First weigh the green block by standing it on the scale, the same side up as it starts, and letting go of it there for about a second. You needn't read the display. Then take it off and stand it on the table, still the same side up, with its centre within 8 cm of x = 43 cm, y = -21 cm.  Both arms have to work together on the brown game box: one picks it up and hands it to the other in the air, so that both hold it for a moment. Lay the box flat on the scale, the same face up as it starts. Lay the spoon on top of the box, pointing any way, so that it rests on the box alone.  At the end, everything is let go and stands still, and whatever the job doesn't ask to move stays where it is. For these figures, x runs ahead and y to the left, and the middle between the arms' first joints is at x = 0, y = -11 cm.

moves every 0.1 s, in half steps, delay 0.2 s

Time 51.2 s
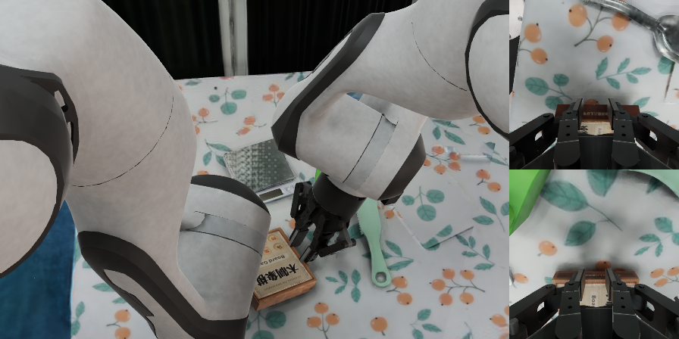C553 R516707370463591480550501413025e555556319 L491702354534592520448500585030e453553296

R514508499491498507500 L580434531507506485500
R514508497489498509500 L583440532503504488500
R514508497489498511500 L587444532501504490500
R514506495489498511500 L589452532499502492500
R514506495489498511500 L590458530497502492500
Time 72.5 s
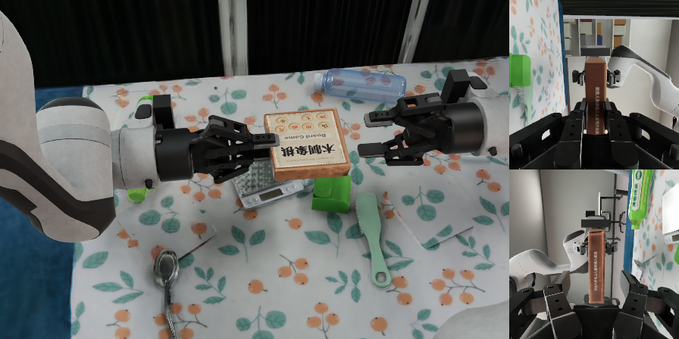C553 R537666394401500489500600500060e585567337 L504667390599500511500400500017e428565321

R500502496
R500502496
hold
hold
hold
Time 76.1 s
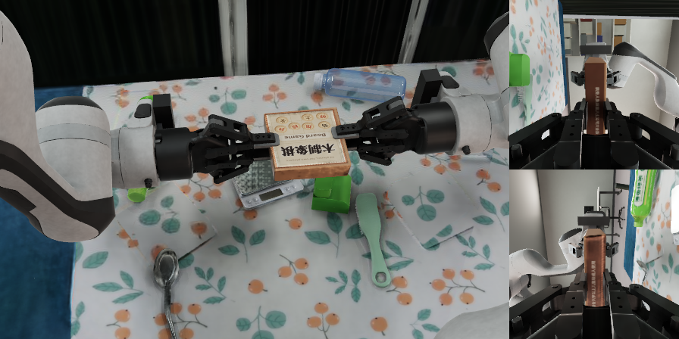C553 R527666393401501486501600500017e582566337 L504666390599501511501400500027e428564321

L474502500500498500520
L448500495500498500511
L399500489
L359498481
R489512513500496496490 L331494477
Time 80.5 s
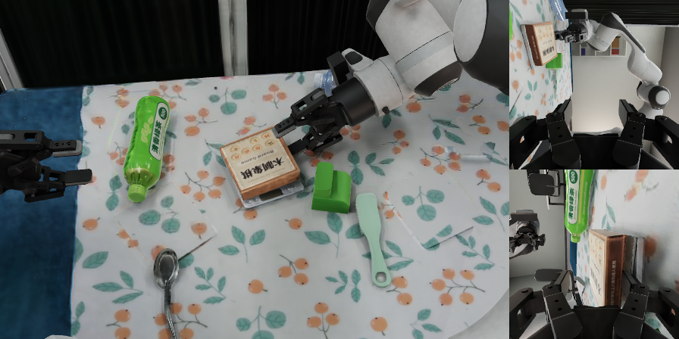C553 R508697417414534463532594513061e571588358 L437666382599500511500400500056e406569315

hold
hold
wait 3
R527498514
R554494525
R548448506503502488500
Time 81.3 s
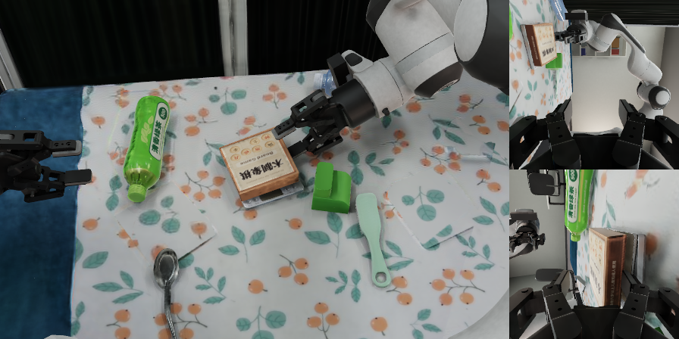C553 R509697416413534464532594513061e571586356 L437666382599500511500400500056e406569314

R530402483506502474500
R483384438510502459500
R443382398513504447500
R410420361516506433500
R396458338519508423500
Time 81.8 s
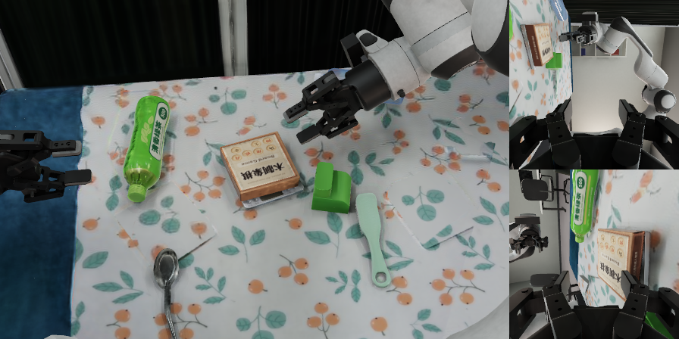C553 R511684416416545469542589515061e569575346 L437666382599500511500400500056e406569314

R397492328519512419481
R405508329521512422481
R412514337521514424485
R415512350523514426495
R418510366522514430500
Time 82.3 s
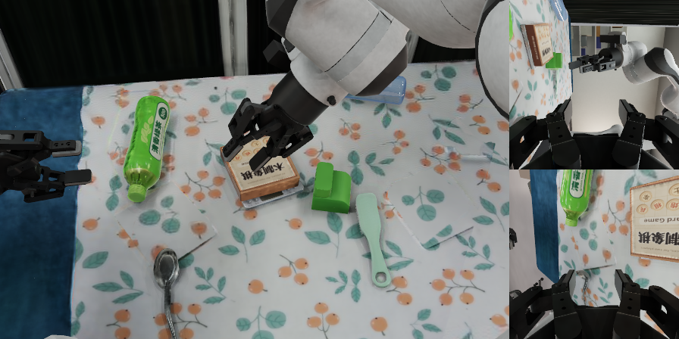C553 R488680387445581479579558520042e556555317 L437666382599500511500400500056e406569314

R438504410518512451500
R441504422516512457500
R460504452513510467500
R454512452514510461500
R453514460513510467500
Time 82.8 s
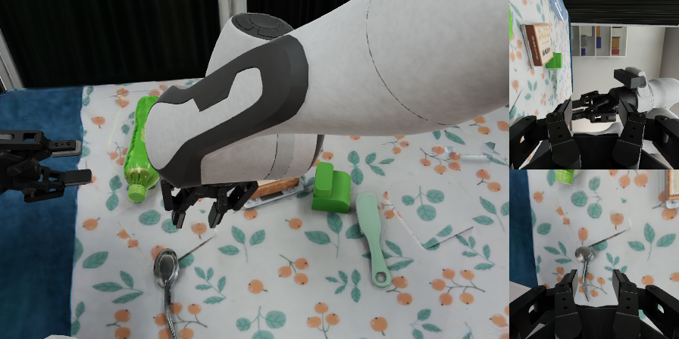C553 R475682365477597491595525520042e552551302 L437666382599500511500400500056e406569314

R437520442514510459500
R438518452509510467500
R441546465504508478500
R446570479501506490500
R462580497498504496500
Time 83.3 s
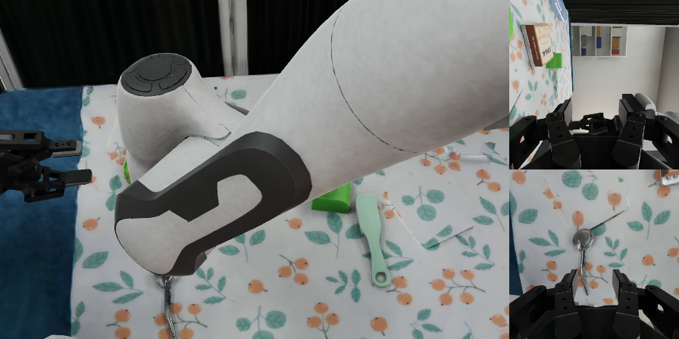C553 R468684353498600501599502517042e548552302 L437666382599500511500400500056e406569314

R467578507
R471554511
R470532515
R470516517
R470508517
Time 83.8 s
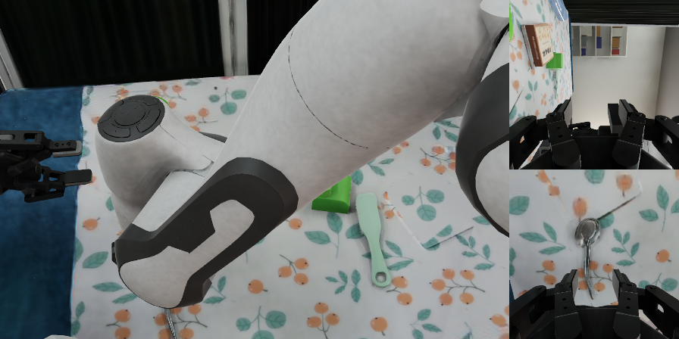C553 R467695351501600499599499516042e544555309 L437666382599500511500400500056e406569314

R472506516
R475508514
R479508512
R485510507
R491508505
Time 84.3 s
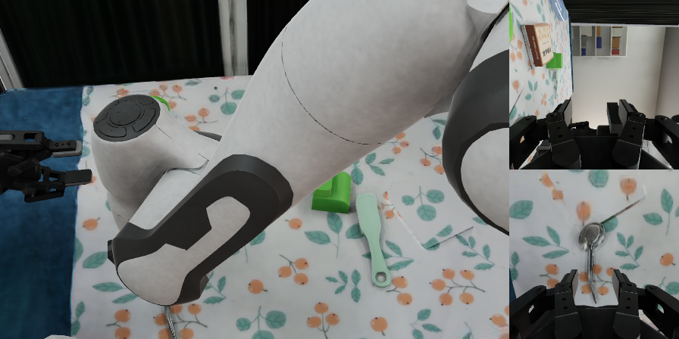C553 R465695352500600500599500515042e543556311 L437666382599500511500400500056e406569314

R496504502
hold
R502496498
R502494498
R504494498
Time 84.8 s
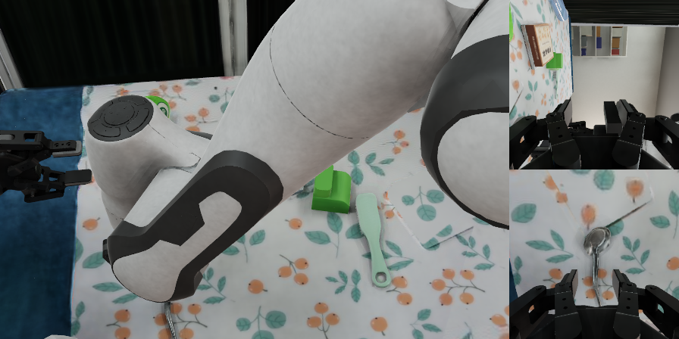C553 R463696353500600500599500515042e541557313 L437666382599500511500400500056e406569314

R504494498
R504494500
R504494500
R504494500
R504494498
R504496498
R506498497
R506500497
R506502497
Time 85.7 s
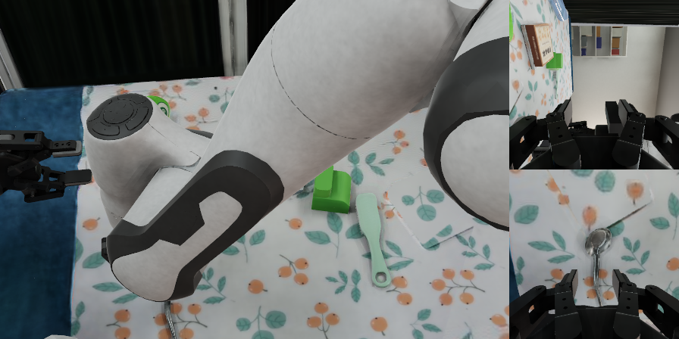C553 R463696353500600500599500515042e541557313 L437666382599500511500400500056e406569314

R506502497
R504502496
hold
hold
hold
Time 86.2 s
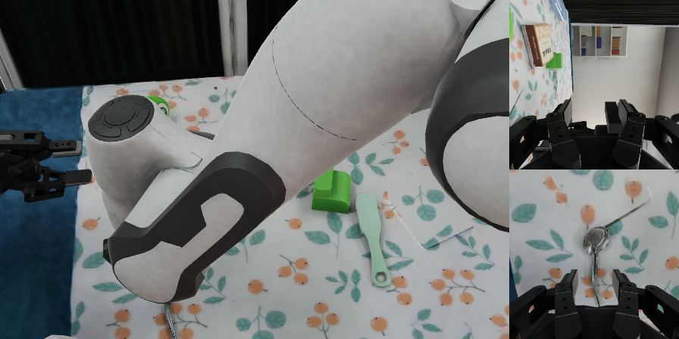C553 R464696353500600500599500515042e541557313 L437666382599500511500400500056e406569314

hold
R498520498
R500542496
R498572496
R496600498
R492598499
R490588501
R488560503
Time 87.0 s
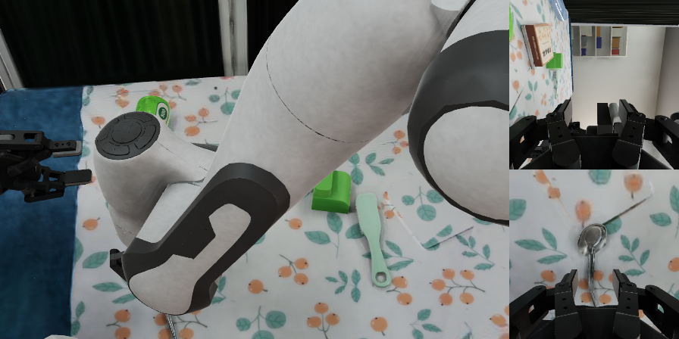C553 R466706351501600501599499515042e539559316 L437666382599500511500400500056e406569314

R483536509
R481520510
R479512512
R481512510500498500460
R481514510500498500460
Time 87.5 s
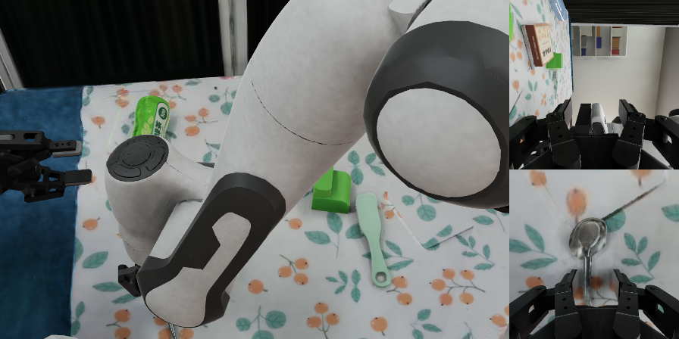C553 R466710351501600500599499515042e536562320 L437666382599500511500400500056e406569314

R485514509500500500462
R489514505500500500472
R496510504500500500482
R498506500500500500489
R500506498498500500489
